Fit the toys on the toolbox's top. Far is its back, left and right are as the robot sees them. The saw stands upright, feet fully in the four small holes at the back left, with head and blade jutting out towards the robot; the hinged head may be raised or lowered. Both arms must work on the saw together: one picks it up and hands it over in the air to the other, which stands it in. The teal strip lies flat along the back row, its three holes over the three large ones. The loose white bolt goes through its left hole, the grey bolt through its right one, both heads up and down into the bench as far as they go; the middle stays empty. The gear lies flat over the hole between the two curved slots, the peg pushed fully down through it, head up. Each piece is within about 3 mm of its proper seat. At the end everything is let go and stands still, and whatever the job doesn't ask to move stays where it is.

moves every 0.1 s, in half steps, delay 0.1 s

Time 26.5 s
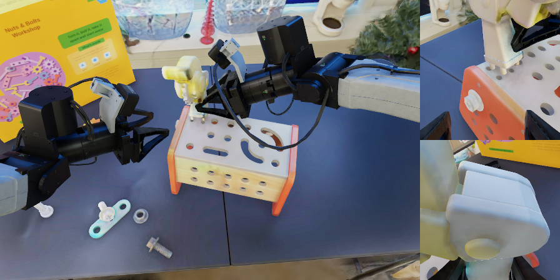C556 R492607350411545507523531592036 L473610340579532552559485420059

R496506500
R498506502
R498508502
R498508504
R498508504
R498508504
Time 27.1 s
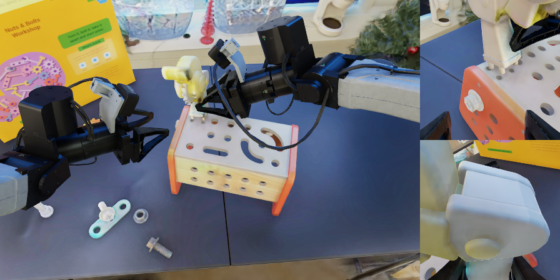C556 R492607350411546508523530593036 L473610340579532552559485420059

R496508504
R496508504
R498508504
R498504504
R496506504
R498504504
R498504504
R498504502
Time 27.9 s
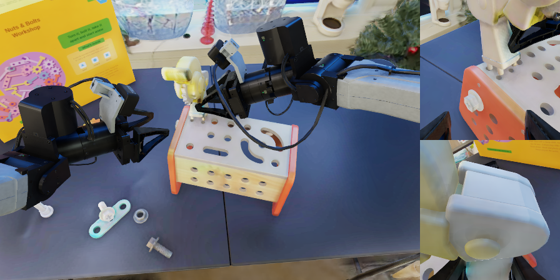C556 R492608351411546508523530593036 L473610340579532552559485420059

R498504502
hold
hold
R500494500
R502492500
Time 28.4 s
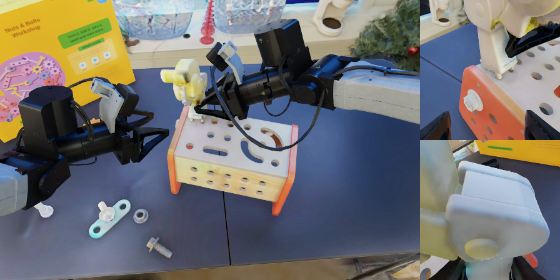C556 R492609351411546507523530593036 L473610340579532552559485420059

R502492500
R502492500
R500492500
R500492500
R500492500
R500492500
R500492500
R500492500
R500492500
R500492500
R500494500
R500494500
R500494500
R500494498506500502490
R500496496512500503490
R502498494518500503490
R505502490520500502490
R507504489522502500490
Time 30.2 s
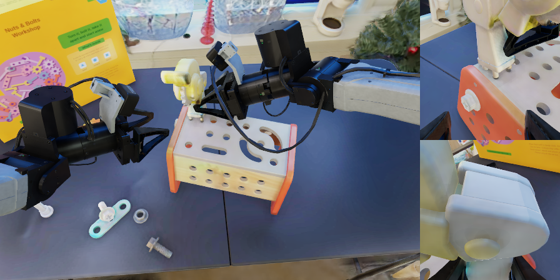C556 R491609351411544509522526594036 L473610340579532552559485420059

R507504487524502500490
R507504487524502500490
R507506487524500500490
R507506487524500500490
R507508487524500500490
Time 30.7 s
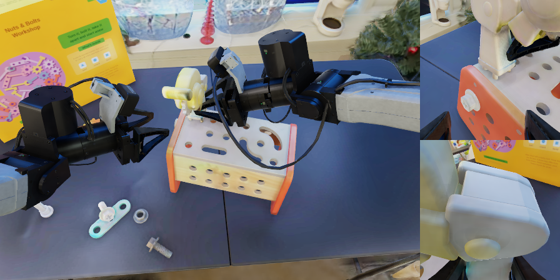C556 R491609350410541515522513597036 L473610340579532552559485420059

R507508487524502500490
R507508487524502500490
R507510487520502498490
R507512487518500498490
R507508489512500499490
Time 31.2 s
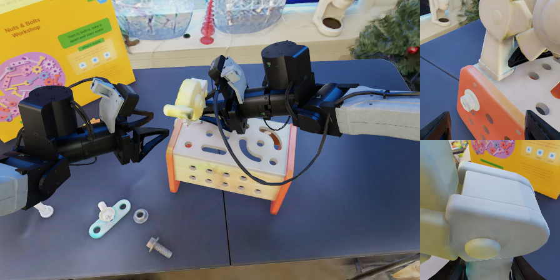C556 R491611349409537521522500598036 L473610340579532552559485420059

R509506489508500499490
R507506489
R507506491
R509506491
R507506491
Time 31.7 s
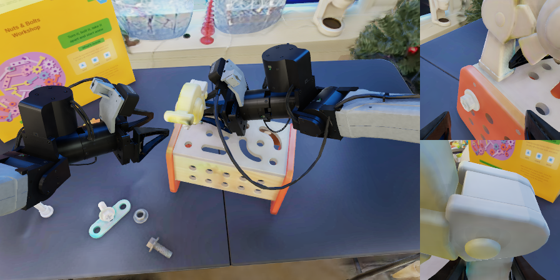C556 R491611349409536522522496597036 L473610340579532552559485420059

R507506491
R505506492
R503504492
R500506494
R500504494
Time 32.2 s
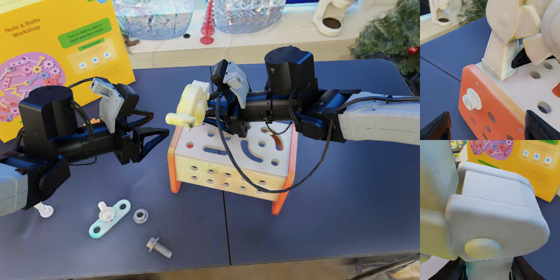C556 R492611349410536523523494597036 L473610340579532552559485420059

R500504496
R500504498
R498504498
R498504498
R498504498
R498504498
R500504498
R498504498
R498504498
R500504498
hold
R500504498
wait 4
R500502498500500500514 L494502501496496502469
R500504498500500500510 L488504505492492501469
R504500500500500500506 L473506510482484502485
R508488505 L460504517476476504500
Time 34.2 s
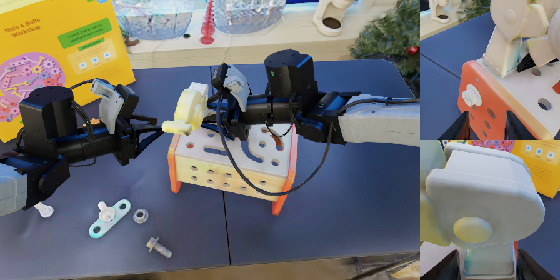C556 R493613348410537523523495597046 L472612340578535552560483422029

R520484504 L450500524473468506500
R532482503 L447488532476464504500
R540472499 L447480532478462504500
R542468497 L448480528476462504500
R540466501503502506500 L450484522473460506500
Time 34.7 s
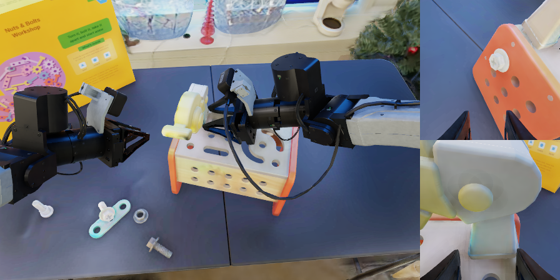C556 R497614345410539521522496598046 L463618339567552553573467440029

R540466505506502504500 L450486522473460506500
R529470510506502504500 L452486518475460506500
R521470512506502504500 L453488514475460506500
R515476511506504504500 L455490508475460506500
R513480513504504504500 L457490506475458508500
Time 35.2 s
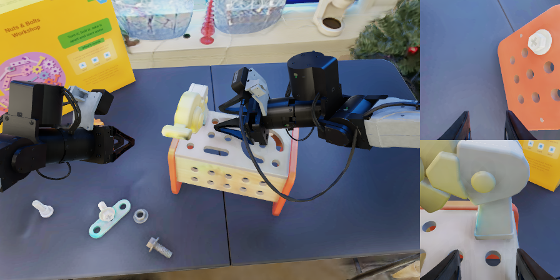C556 R502612344410538521521496598046 L454623337552569550585459467029

R511478515504504504500 L462492503475458508500
R509476517506504504500 L466492501477458510500
R507476517506504504500 L468494497477460510500
R507476517506504504500 L468498495475458512500
R507478515506504504500 L473502490475458512500
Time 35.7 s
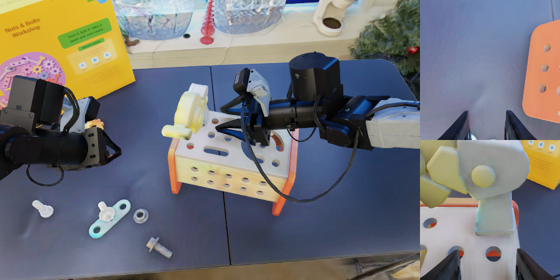C556 R503612344410538521521497598046 L447626332536583542592460499029

R503480510506502504500 L477506488475458514500
R500486506 L479514484475458516500
R500494504 L479518484474458518500
R498496502 L480522480474456520500
R498496502 L480524478476456522500
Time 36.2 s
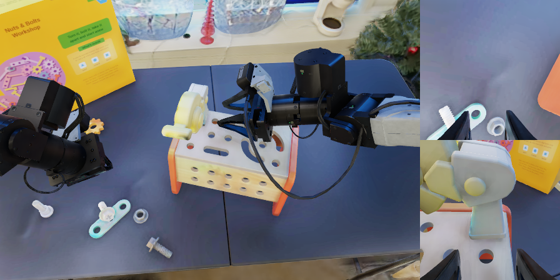C556 R503610345410536522522495597046 L442630324521593529591471529029

R498496502 L482522474478456522500
L482520476482458523500
L485514489488466521500
L487512493492472519500
L489510493493476517500
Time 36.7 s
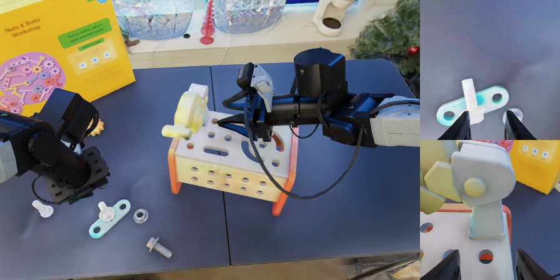C556 R503609345409536522522495597046 L440635316505599516584487552029

L491510491495480518500
L491510493495484516500
L491510493495486516500
L490510495495490514500
L491510493495490514500
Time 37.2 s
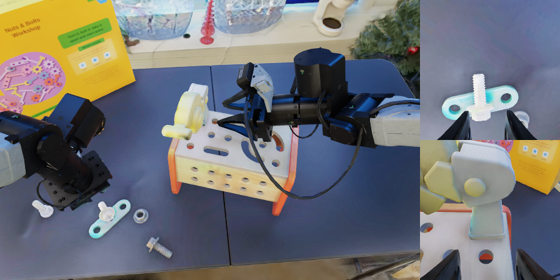C556 R503609345409536522522495597046 L439636313499599513578493562029

L491512491495490514500
L491514489493492515500
L491512491495494514500
L490512495495496512500
L492510497497498512500
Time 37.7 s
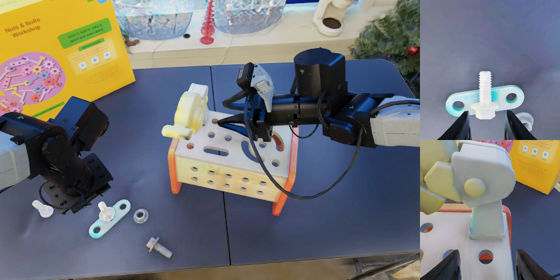C556 R503609345409536522522495597046 L438637312496599511575496566029

L492510497497500512500
L492510497497500510500
L492510497495500510500
L494508498495500508500
L496504500498500506500
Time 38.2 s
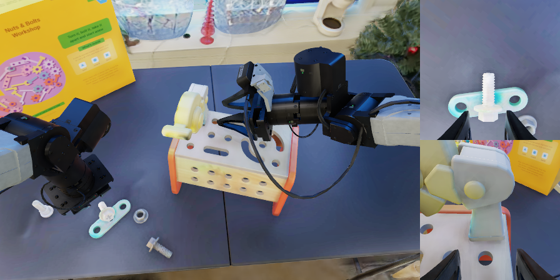C556 R503609345409536522522495597046 L438638311493599510575499566029

L500498504
L500496504
L502496504
L504496504
L504496504
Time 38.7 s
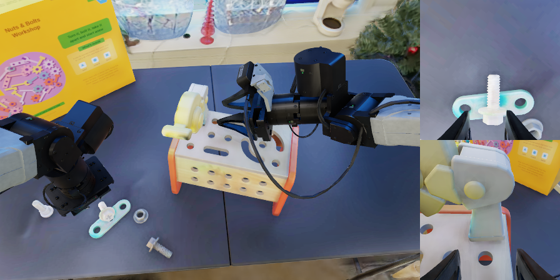C556 R503609345409536522522495597046 L437638311491599509575501566029

L503496506
L504496504
L502498502
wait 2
L504506500502502500500
L508514499502504500500
L506532497500506500500
L502548496498506500500
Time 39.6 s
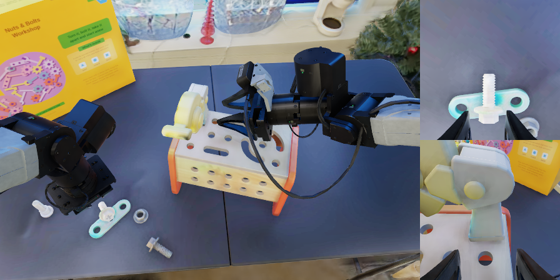C556 R503609345409536522522495597046 L439638312492599511576499565029

L491560485494504503500
L488560481492502503500
L485552483492502503500
L485542485492502503500
L485538483492502503500
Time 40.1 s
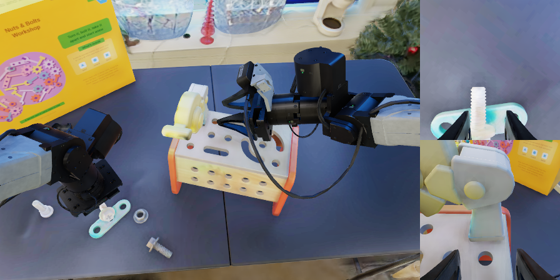C556 R503609345409536522522495597046 L439646314492599512576498565029

L485536483494502501500
L485536483494502501500
L483536483494502503500
L485532483494502503500
L484528481494502503500
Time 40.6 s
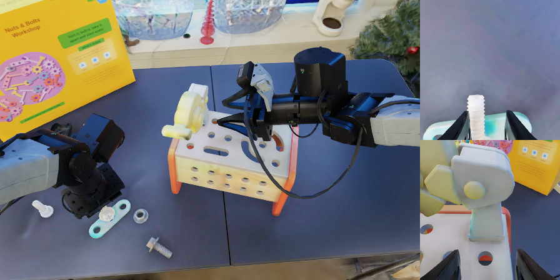C556 R503609345409536522522495597046 L440649314492599512576498565029

L483526483494502501500
L483524483494502501500
L483522483494502501500
L486520481494502503500
L486518481494502501500
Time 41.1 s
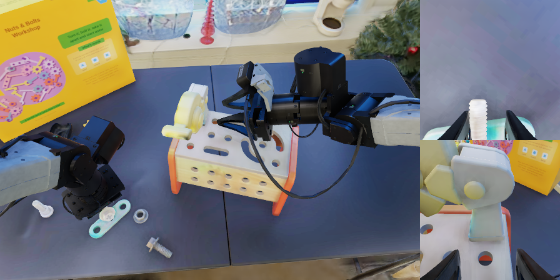C556 R503609345409536522522495597046 L439650314492599512577498564029

L485518483494502501500
L486518481494500501500
L489514487
L497508494
L498504498
hold
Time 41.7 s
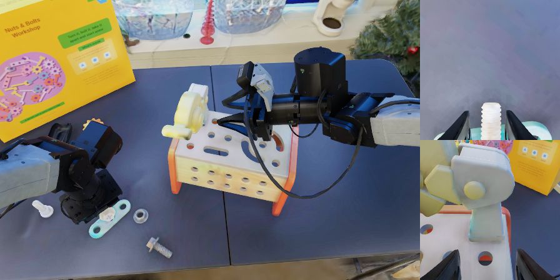C556 R503609345409536522522495597046 L437653312491599510577501564029

hold
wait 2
L502500498498500500476
L502500498498500500476
L502500500500500500491
L502500500500500500494
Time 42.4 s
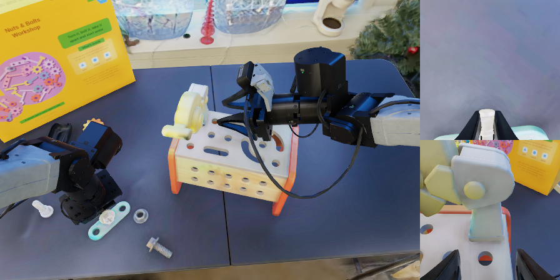C556 R503609345409536522522495597046 L437653312491599509577501564012

L500500500500500500494
L502498500500500500494
L502490500
L502480500
L501458516504498500490
L499436534508496499490
L496432572520494500490
L488440595524492500490
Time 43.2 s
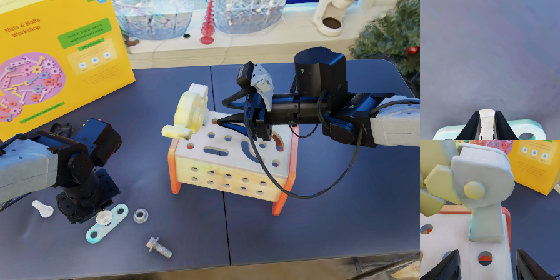C556 R503609345409536522522495597046 L437650312490599506576503565012

L483458581520494504490
L477484578517496507490
L478500574515498509490
L478502576517500509490
L483494565515500507490
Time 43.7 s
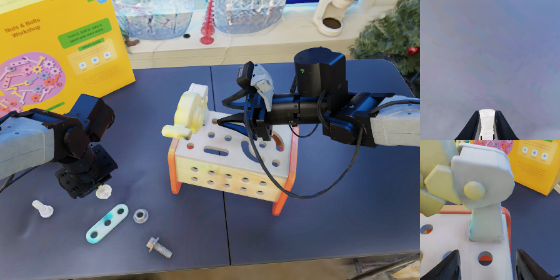C556 R503609345409536522522495597046 L434648325489598514573498568012

L487492555515500507490
L490496551516500505490
L490498547514502505490
L489496541512500505490
L491496535512500505490
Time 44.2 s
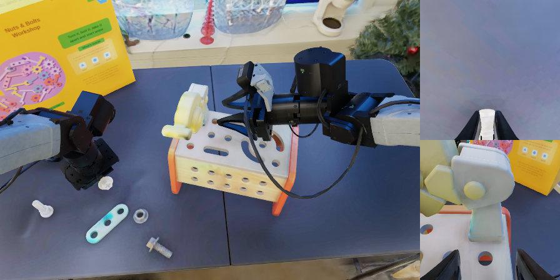C556 R503609345409536522522495597046 L433651332488598518573496568012

L495496532512500505490
L494498524510500505490
L495500518506500504490
L493500513506500504490
L493500513506500504490
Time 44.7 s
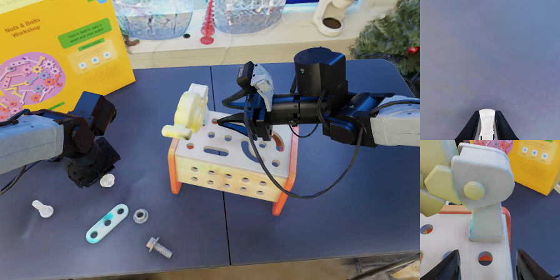C556 R503609345409536522522495597046 L433653334488597521573494568012

L493498511504500504490
L491498507
L491498507
L491496507504500504490
L491496507504500504490
L491496507
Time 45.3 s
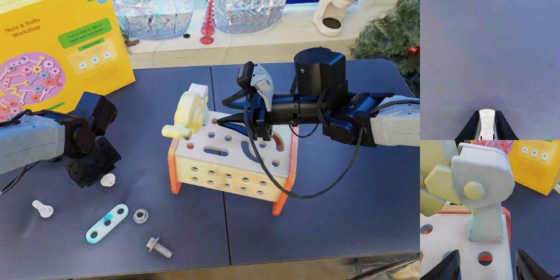C556 R503609345409536522522495597046 L433653335488597522573494568012

L494496505
L496496504
L500498504
hold
hold
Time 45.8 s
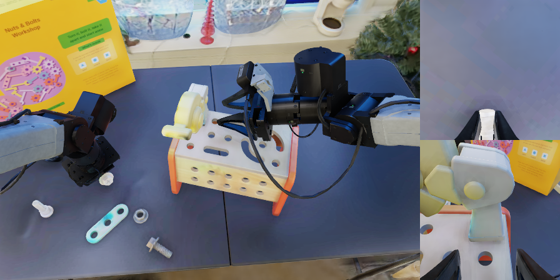C556 R503609345409536522522495597046 L432653336486596523574494568012

hold
hold
L502498500500500500517
L500498500500500500517
L500498500500500500513
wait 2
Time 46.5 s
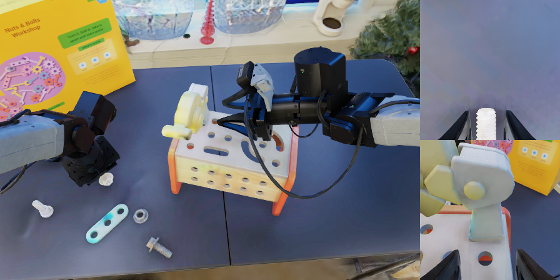C556 R503609345409536522522495597046 L432653336486596523574494568028

hold
L504490498
L508484497
L513464493500502500500
L515444493
L519424492510508497518
L523408490517514493518
L520408478517526491509
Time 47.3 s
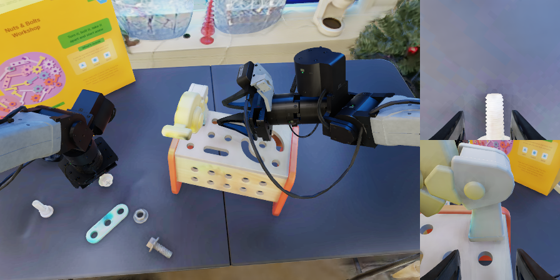C556 R503609345409536522522495597046 L432648332486597520575497567041

L513422461513538491500
L513446443509548491500
L512462433507554491500
L511472435509556493500
L511476441511558493500
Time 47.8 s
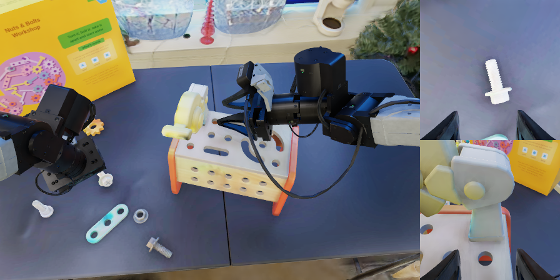C556 R503609345409536522522495597046 L433634325495595532587489547046

L507482444512558495500
L504488446514558495500
L504496448514560497500
L504502450514560499500
L506508452514560501500
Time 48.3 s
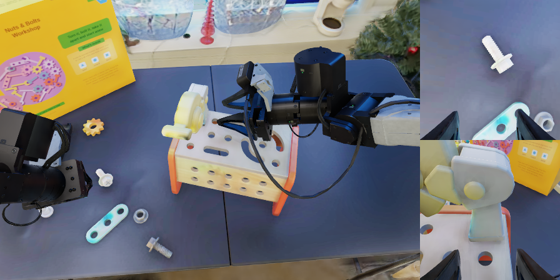C556 R503609345409536522522495597046 L431631315507591541598485516046

L508512452516560501500
L510516455516560501500
L512520457516562501500
L514522457516562501500
L518524457518562501500
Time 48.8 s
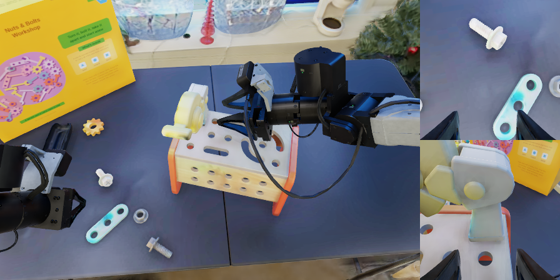C556 R503609345409536522522495597046 L429635307519587545597490479046

L521522460518562501500
L525520462516560501500
L525516470514548499500
L524512474512542497500
L524510476512536495500
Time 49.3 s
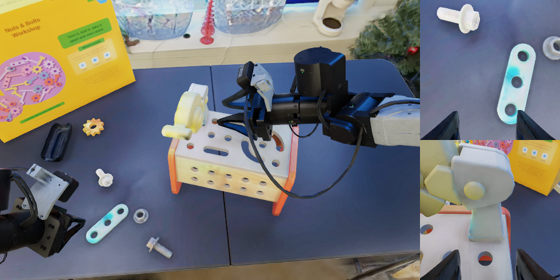C556 R503609345409536522522495597046 L430638302528584546588496453046

L524510476510534495500
L524510476511532493500
L522508478511530493500
L522508476511530493500
L522504482509524493500
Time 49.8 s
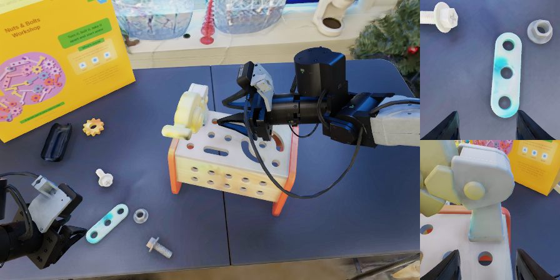C556 R503609345409536522522495597046 L431641299535582545579500439046

L521502486505518492500
L519500490503512492500
L517502489503508492500
L515502489503508492500
L515502489501506492500
